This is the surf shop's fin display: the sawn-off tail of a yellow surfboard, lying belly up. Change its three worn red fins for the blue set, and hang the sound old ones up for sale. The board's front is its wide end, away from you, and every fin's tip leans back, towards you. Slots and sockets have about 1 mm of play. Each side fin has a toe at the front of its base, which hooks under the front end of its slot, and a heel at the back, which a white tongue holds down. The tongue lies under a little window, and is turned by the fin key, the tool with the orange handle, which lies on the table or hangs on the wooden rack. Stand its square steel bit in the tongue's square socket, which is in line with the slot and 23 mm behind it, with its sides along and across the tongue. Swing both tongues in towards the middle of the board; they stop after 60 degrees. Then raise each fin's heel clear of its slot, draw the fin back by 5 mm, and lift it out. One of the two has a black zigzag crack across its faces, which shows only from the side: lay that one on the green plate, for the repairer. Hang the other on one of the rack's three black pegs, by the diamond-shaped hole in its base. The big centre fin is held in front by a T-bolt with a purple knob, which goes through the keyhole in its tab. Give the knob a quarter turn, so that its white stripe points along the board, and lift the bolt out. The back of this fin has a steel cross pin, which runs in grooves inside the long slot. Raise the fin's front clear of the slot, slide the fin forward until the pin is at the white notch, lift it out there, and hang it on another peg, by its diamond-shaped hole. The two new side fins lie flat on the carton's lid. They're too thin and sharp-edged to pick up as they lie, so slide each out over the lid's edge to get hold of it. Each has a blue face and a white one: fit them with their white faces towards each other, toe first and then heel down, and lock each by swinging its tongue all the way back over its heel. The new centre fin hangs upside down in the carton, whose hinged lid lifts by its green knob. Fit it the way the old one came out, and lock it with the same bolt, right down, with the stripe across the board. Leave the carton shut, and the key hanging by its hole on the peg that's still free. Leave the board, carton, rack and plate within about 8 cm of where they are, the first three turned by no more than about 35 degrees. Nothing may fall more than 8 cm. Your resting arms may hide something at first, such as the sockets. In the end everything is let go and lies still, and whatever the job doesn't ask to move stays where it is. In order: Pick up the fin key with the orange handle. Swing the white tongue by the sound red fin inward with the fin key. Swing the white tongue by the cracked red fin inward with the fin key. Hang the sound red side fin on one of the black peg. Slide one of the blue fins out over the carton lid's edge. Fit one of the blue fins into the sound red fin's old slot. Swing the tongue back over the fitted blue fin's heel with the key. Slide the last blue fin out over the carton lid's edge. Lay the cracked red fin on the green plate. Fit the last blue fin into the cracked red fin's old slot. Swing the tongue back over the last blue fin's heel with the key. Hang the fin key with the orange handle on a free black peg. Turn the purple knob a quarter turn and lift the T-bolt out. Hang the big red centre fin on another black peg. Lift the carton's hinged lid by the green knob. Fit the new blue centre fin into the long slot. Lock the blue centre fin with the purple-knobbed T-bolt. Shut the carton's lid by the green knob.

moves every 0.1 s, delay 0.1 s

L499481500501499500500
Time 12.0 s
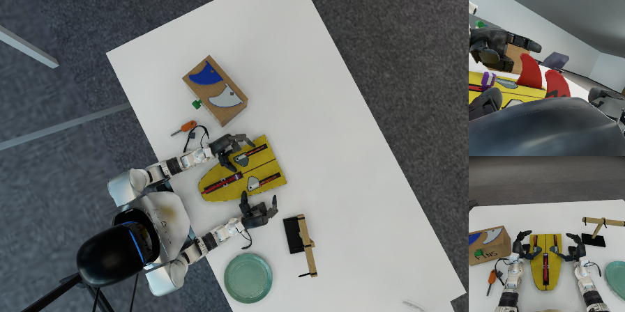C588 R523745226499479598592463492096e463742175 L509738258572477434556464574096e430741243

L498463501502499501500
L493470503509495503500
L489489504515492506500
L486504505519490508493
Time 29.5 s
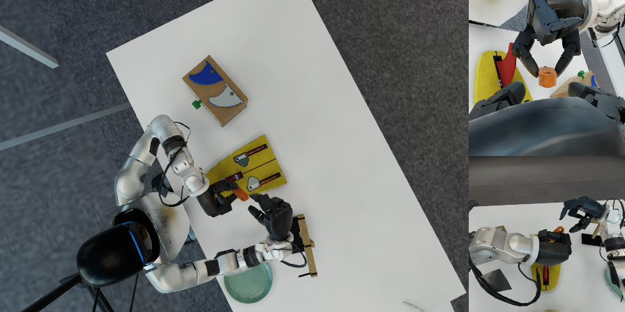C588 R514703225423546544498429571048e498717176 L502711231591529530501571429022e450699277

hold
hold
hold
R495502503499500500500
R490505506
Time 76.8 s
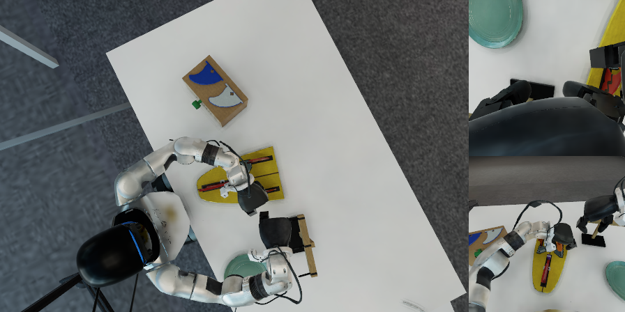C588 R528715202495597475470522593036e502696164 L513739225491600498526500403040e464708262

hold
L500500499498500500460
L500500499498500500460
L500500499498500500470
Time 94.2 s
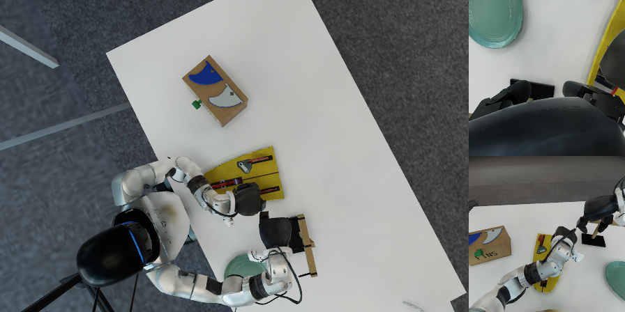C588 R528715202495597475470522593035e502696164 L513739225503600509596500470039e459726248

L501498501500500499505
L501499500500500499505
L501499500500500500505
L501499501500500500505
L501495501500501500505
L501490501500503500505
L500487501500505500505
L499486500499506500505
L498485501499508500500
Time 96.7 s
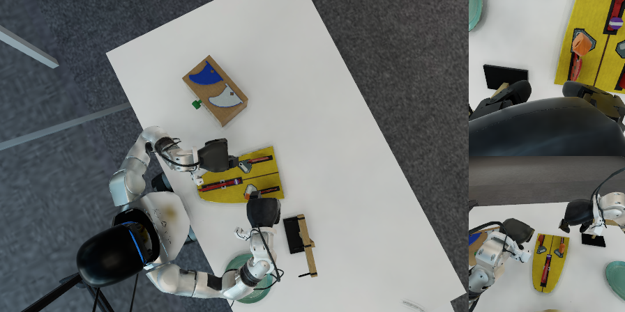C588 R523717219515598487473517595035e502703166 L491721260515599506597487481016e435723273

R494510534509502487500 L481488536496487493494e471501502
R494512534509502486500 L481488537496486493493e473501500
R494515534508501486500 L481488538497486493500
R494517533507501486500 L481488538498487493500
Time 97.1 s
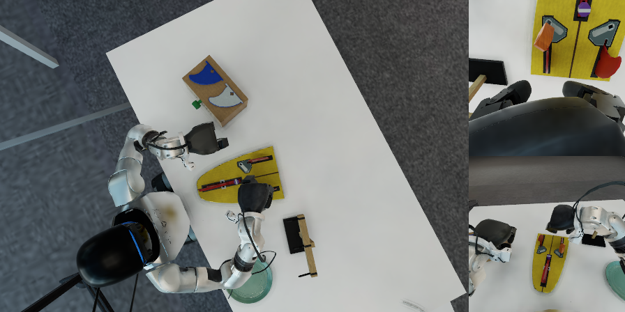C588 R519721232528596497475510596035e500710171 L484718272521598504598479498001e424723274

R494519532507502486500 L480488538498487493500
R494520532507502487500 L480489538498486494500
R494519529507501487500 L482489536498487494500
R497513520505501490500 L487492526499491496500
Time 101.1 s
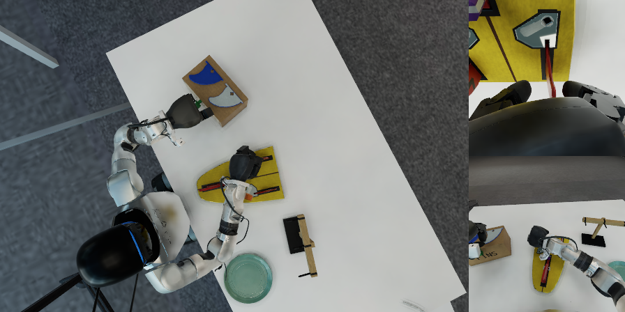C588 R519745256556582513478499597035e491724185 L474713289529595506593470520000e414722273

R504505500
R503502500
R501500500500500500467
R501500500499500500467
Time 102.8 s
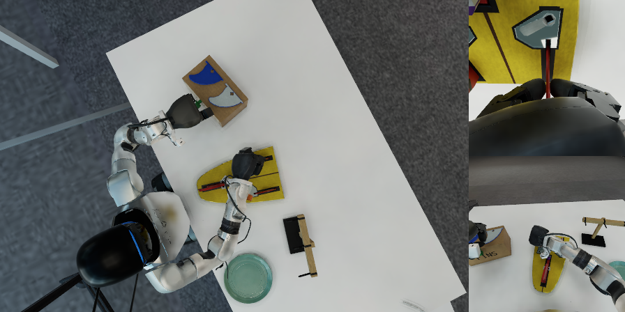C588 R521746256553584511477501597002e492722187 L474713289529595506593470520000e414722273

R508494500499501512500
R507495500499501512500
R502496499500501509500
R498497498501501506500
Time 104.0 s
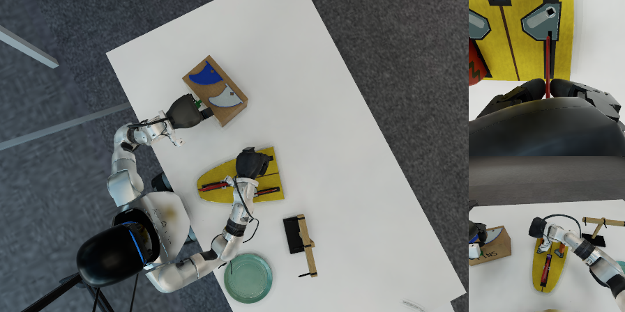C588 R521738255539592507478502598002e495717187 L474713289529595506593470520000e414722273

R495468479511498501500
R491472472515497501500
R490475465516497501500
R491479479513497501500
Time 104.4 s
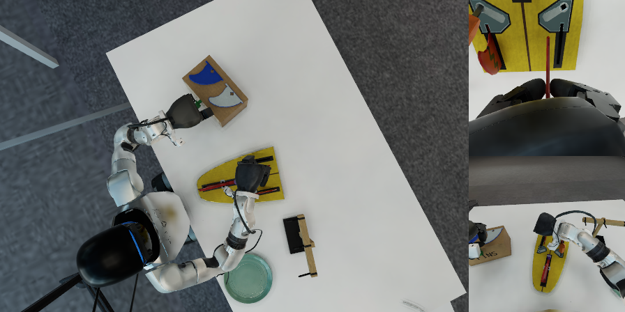C588 R520730247539591516477493597002e496719179 L474713289529595506593470520000e414722273

R492479479513497501500
R493479474514497501500
R492477464516497501500
R493480477512498500500
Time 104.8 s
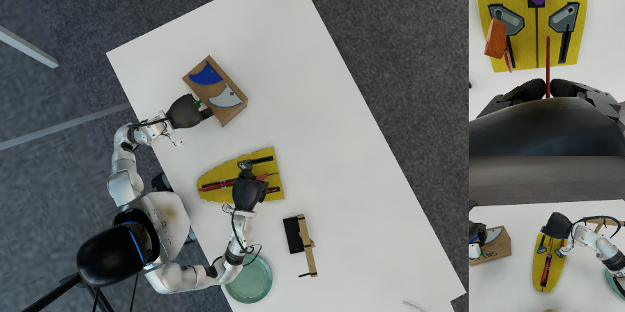C588 R518724237537588529475480595002e494721168 L474713289529595506593470520000e414722273

R492480477513497500500
R492479473514497501500
R492478463516498501500
R494481477512498501500
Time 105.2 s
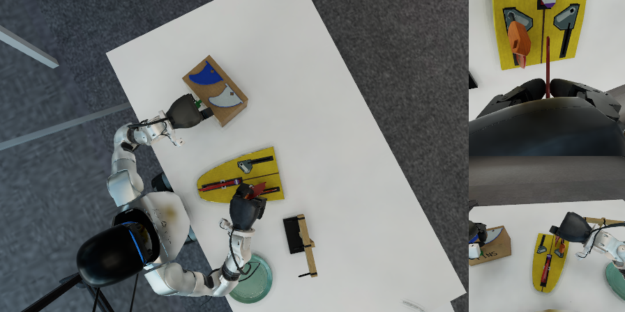C588 R516719228536584541473467590002e491722158 L474713289529595506593470520000e414722273

R494480476512498500500
R493480472513497500500
R492479465514498500500
R494481475512497500500
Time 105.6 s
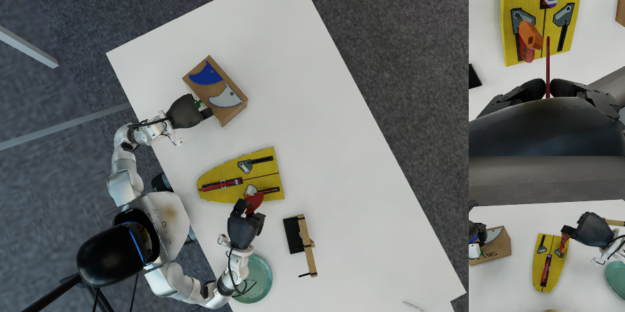C588 R514714218535578552471456585002e486722149 L474713289529595506593470520000e414722273

R495483479511498500500
R495486481509498501500
R496489480508499501500
R496489484507499500500
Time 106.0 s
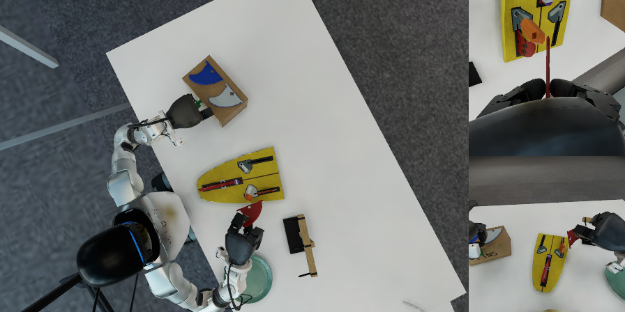C588 R513709211534571562469447579002e481721143 L474713289529595506593470520000e414722273

R497491486506499501500
R498493488505499501500
R498494489504499501500
R499496489504500502500
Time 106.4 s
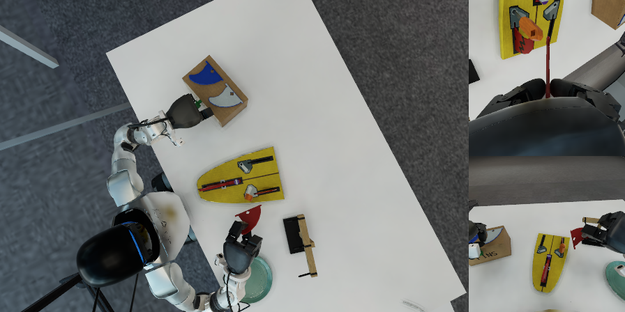C588 R512706208533567566467442575002e478721140 L474713289529595506593470520000e414722273

R499496489503500502500
R499496490503500502500
R499497492
R499499495
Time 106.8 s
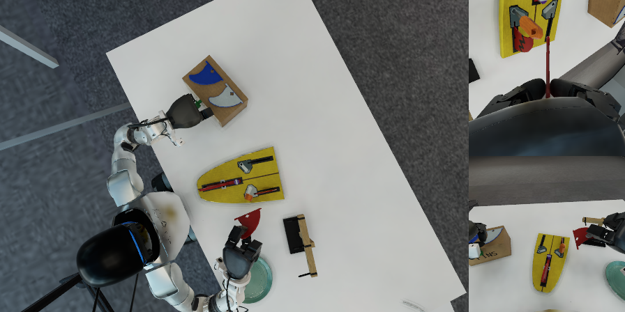C588 R511705205533565569467440573002e477720139 L474713289529595506593470520000e414722273

R500500496
R500500497
R500500497
R500500497
R500501497
R501501497
R501501497
R501501497
R500501497
R500501497
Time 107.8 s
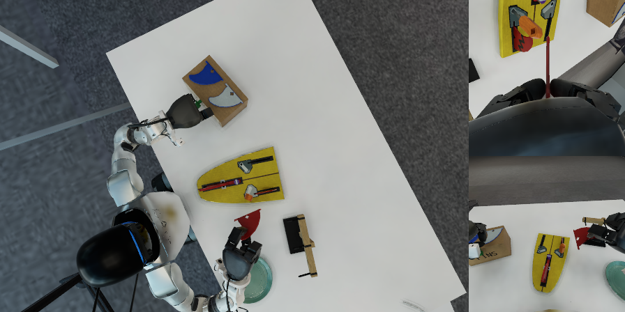C588 R511704204532565569467439572002e476720139 L474713289529595506593470520000e414722273

hold
hold
hold
hold
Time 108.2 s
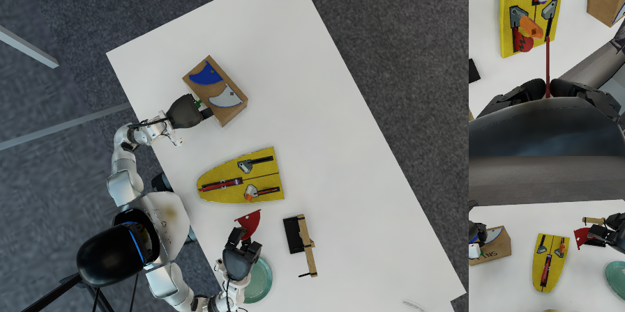C588 R511705204532565569467439572002e476720138 L474713289529595506593470520000e414722273

hold
hold
hold
hold
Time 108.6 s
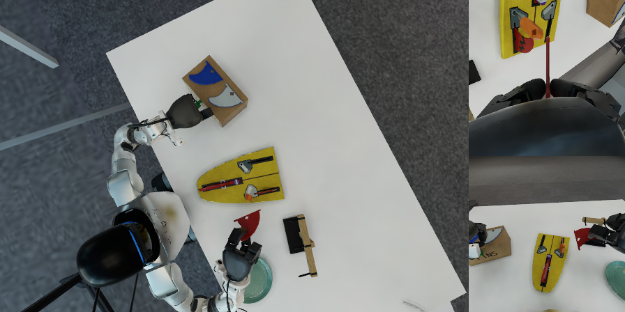C588 R511705204532565569468439572002e476720138 L474713289529595506593470520000e414722273

R503502498504500507500
R505505496508500514500
R507508495511499520500
R506509495511498522500
R506509495511498522500
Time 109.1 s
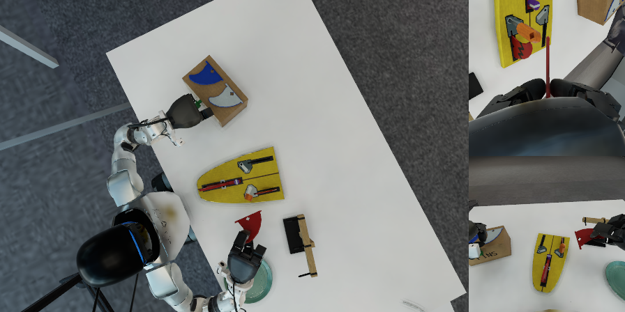C588 R513706202522563574479428567002e475721138 L474713289529595506593470520000e414722273

R505509495511497522500
R505509496512497521500
R505509496512497521500
R505508496512498521500
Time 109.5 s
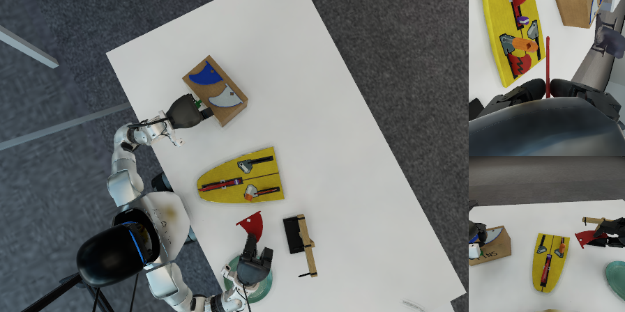C588 R516709200506556582498417556002e474721138 L474713289529595506593470520000e414722273

R505508495511498522500
R505509495511497522500
R504508496512497521500
R504508496512497521500
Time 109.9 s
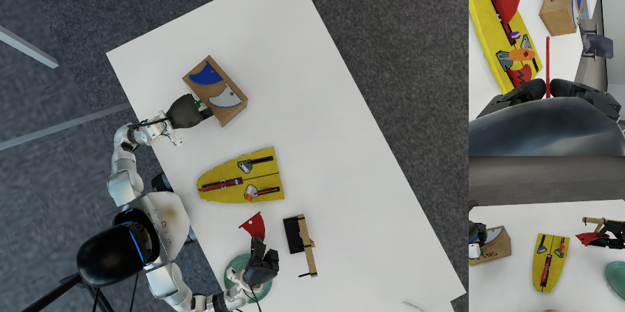C588 R519712197492545589521413545002e474723139 L474713289529595506593470520000e414722273

R504507496512497521500
R505508496511497521500
R505507496512497521500
R504507497512497520500
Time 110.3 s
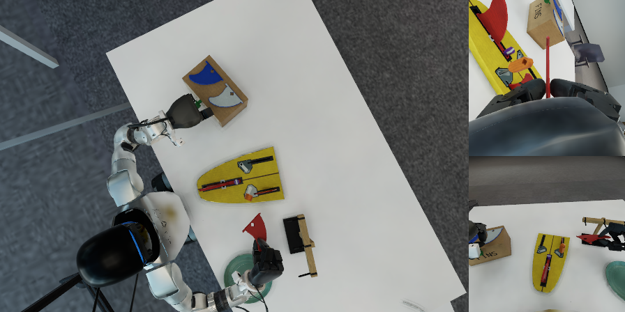C588 R521715195481529594542416534002e474724140 L474713289529595506593470520000e414722273

R505506497512497520500
R505506497512497520500
R505506497512497520500
R505505497512497520500
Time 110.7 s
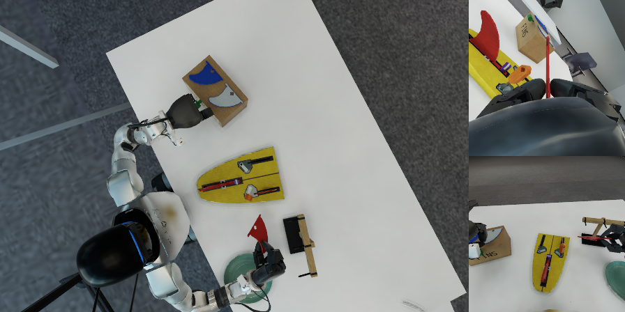C588 R524718193475511596562426524002e473725141 L474713289529595506593470520000e414722273

R505506497512497520500
R505507497512497521500
R505508497511497521500
R505508496511497521500
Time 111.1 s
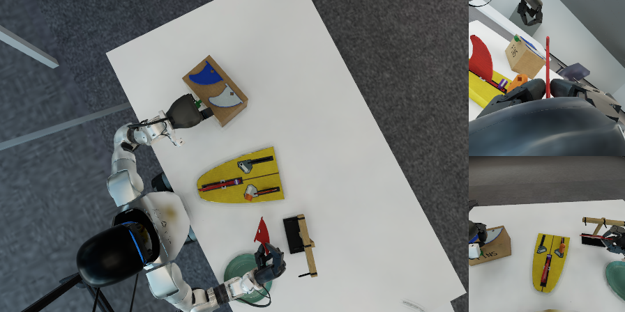C588 R526720191474491596579441516002e473727142 L474713289529595506593470520000e414722273

R505508497511497521500
R505507497512497521500
R505507497512497520500
R504508497512497520500
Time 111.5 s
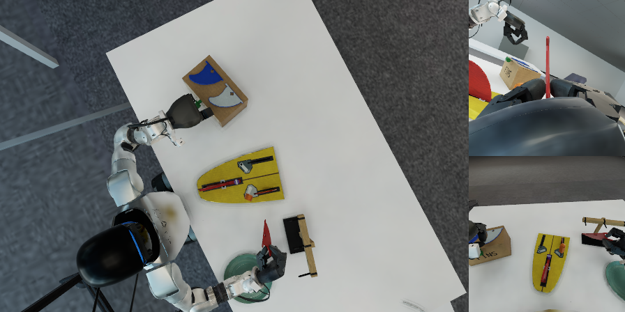C588 R529723189477472593591461510002e472727142 L474713289529595506593470520000e414722273

R504508497511497521500
R504508497511497521500
R505507498511497520500
R505505498512497519500
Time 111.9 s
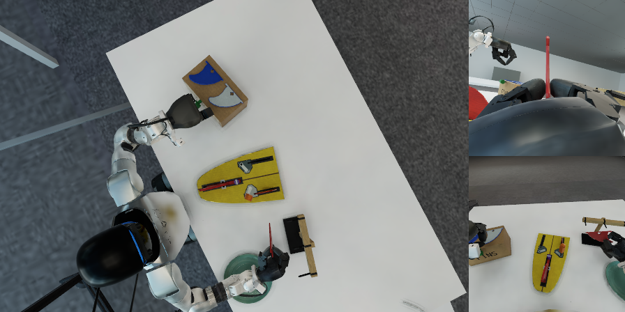C588 R531727187487455588599485507002e471728142 L474713289529595506593470520000e414722273

R505505497512497520500
R505505496512497520500
R505505496511497520500
R506505496511498519500
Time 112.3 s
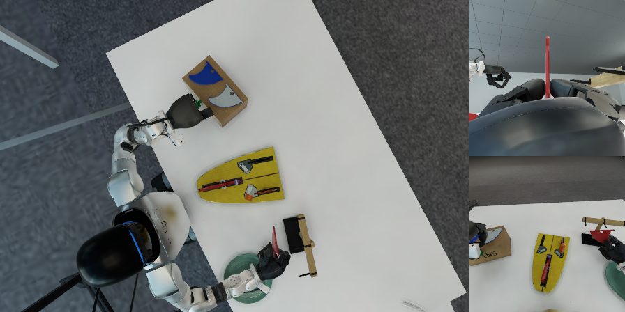C588 R534729185498441581599509509002e471728142 L474713289529595506593470520000e414722273

R506505496511498519500
R506505496511498518500
R505503497510498516500
R505500498508498512500
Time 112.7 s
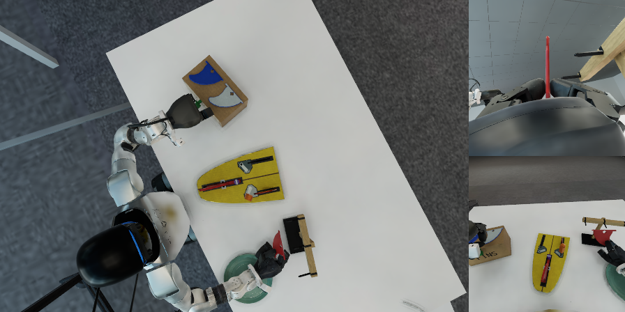C588 R535733183513433573594532512002e472727142 L474713289529595506593470520000e414722273

R506498499507498511500
R506498499508498511500
R506499499508498512500
R504498500505498507500
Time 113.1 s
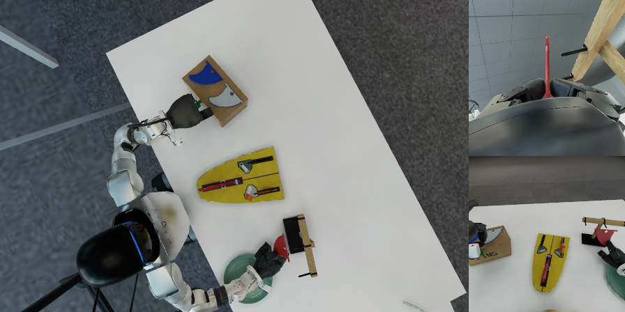C588 R537734181524430567587546516002e472727142 L474713289529595506593470520000e414722273

R502497502502499503500
R501497503
R500496503
R500496504
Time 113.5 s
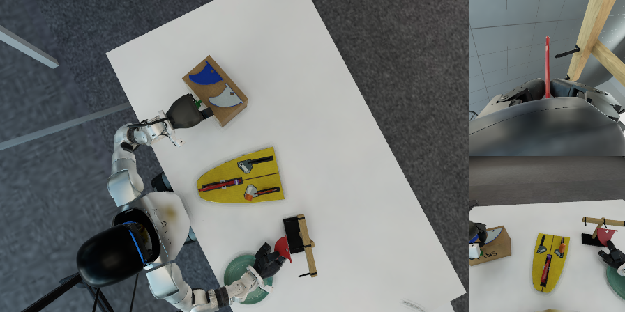C588 R538735181529430565585551517002e473726142 L474713289529595506593470520000e414722273

R500496504
R499496504
R499496504
R500496504
R499496503
R499496503
R499496503
R499496503
R499496503
R500496503
R500497502
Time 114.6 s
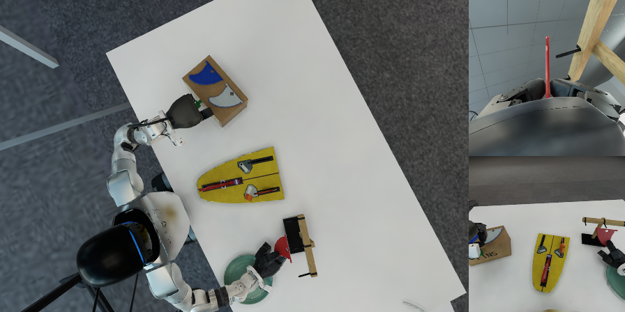C588 R538735181528430565585550518002e473726142 L474713289529595506593470520000e414722273

R500498502
R500498502
R504497502501499499500
R508497503502500500500
R511498503
R510500503
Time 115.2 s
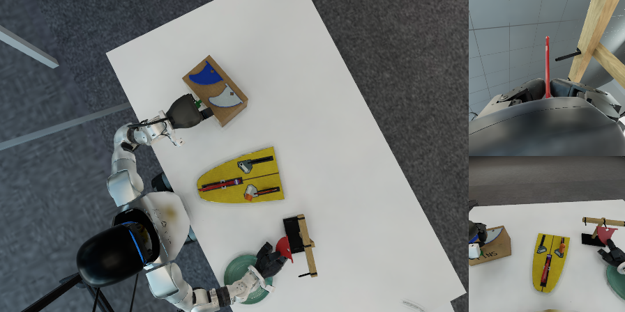C588 R539734181528429564585549518002e474726142 L474713289529595506593470520000e414722273

R509501503
R508502504
R507502504e506504510
R507502505e506504510
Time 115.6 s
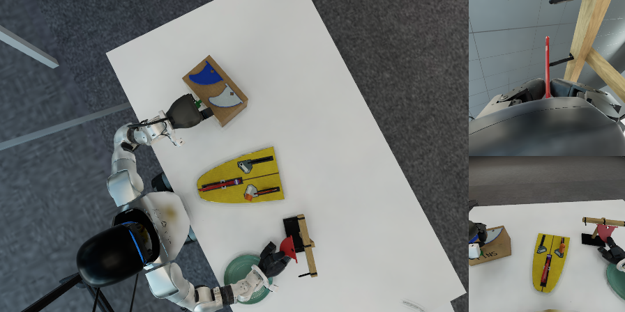C588 R542734182529428564585550518002e477726144 L474713289529595506593470520000e414722273

R508501503
R510499502
R508500503
R505501504
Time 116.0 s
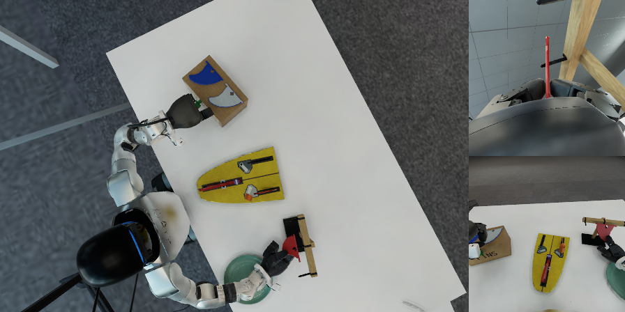C588 R545734182529429564585550518002e479727147 L474713289529595506593470520000e414722273

R502500504
R501499504
R501499504
R501499504
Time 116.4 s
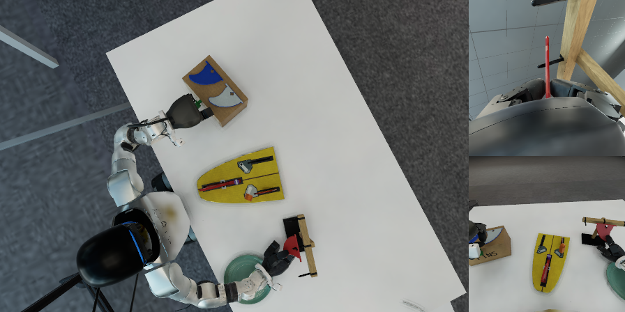C588 R545735182529429564585550518002e480727147 L474713289529595506593470520000e414722273

R501499504
R501499504
R501499504
R501499503
R500499502
hold
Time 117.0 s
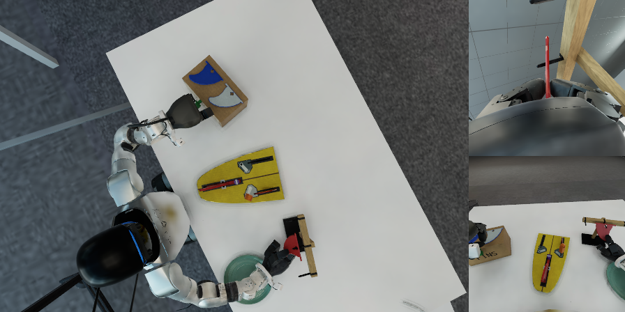C588 R546734183528429564585550518002e480727148 L474713289529595506593470520000e414722273

hold
R502500502
R504501502
R506502502
R506503501
R504503501
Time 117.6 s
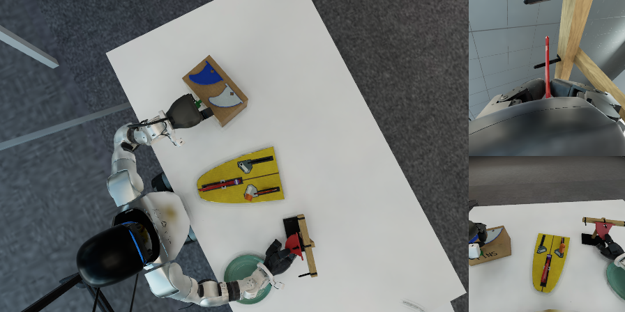C588 R547735183528428564585550519002e482726149 L474713289529595506593470520000e414722273

R502502500
R500501500501500500540
R500500501501500500540
R500500501500500500539
